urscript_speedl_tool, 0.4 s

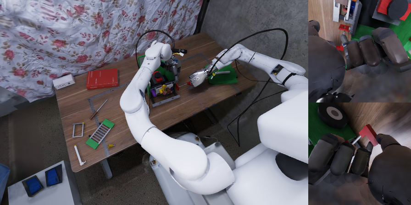R 270 882 664, -19 87 46, 93 1 37, 11, tips -57 -151 228, -59 -172 227, -25 -142 141, -5 -144 132, 11 -151 128. L 136 767 625, -6 89 -46, 13 46 88, 47, tips -75 136 217, -76 195 221, -35 149 126, -22 154 116, -3 163 109. Camera 963, 0 86 51, 100 0 0

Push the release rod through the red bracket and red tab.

speedl(in_tool([-0.007, -0.001, 0.000, 0.02, -0.02, 0.02]), a=5) # right
rq_move(255) # right
set_thumb([0.000, 0.000, 0.000]) # right
set_index([0.000, 0.000, 0.000]) # right
set_middle([0.000, 0.000, 0.000]) # right
set_ring([0.000, 0.000, 0.000]) # right
set_little([0.000, 0.000, 0.000]) # right
speedl(in_tool([0.000, 0.000, 0.000, 0.00, 0.00, 0.00]), a=5) # left
rq_move(120) # left
set_thumb([0.000, 0.000, 0.000]) # left
set_index([0.000, 0.000, 0.000]) # left
set_middle([0.000, 0.000, 0.000]) # left
set_ring([0.000, 0.000, 0.000]) # left
set_little([0.000, 0.000, 0.000]) # left
